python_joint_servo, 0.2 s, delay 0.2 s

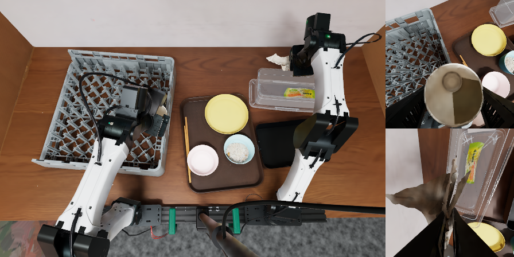R joints -8 128 131 -71 5 80, 511 -341 201, 36 -13 -92, -93 -4 -36, 11. L joints -14 72 63 -50 7 10, 304 158 215, 48 -22 -85, -42 -91 0, 74. Camera 10 45 900, 35 -1 -94, -1 -100 1
right.servo_j([-0.134, 2.235, 2.283, -1.234, 0.089, 1.392])
right.gripper.move(0.011)
left.servo_j([-0.249, 1.261, 1.103, -0.874, 0.117, 0.177])
left.gripper.move(0.074)

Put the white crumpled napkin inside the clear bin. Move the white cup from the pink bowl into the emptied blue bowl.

right.servo_j([-0.145, 2.236, 2.167, -1.182, 0.066, 1.382])
right.gripper.move(0.000)
left.gripper.move(0.061)
